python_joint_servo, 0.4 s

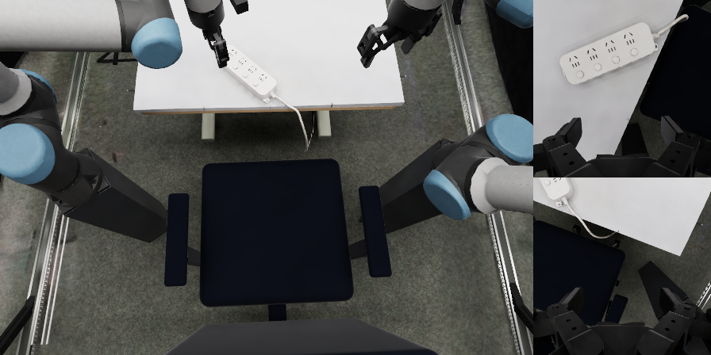R joints -203 -118 116 -90 -90 18, 150 -238 303, 0 1 -100, 34 -94 -1, 85. L joints -197 -90 113 -114 -90 -6, 263 124 192, 1 -1 -100, -92 -39 0, 85. Camera -275 24 859, 30 -2 -95, -4 -100 1
right.servo_j([-3.548, -2.051, 2.032, -1.562, -1.562, 0.320])
right.gripper.move(0.085)
left.servo_j([-3.438, -1.568, 1.972, -1.986, -1.570, -0.110])
left.gripper.move(0.085)

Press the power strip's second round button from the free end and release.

left.servo_j([-3.344, -1.264, 1.937, -2.244, -1.568, -0.368])
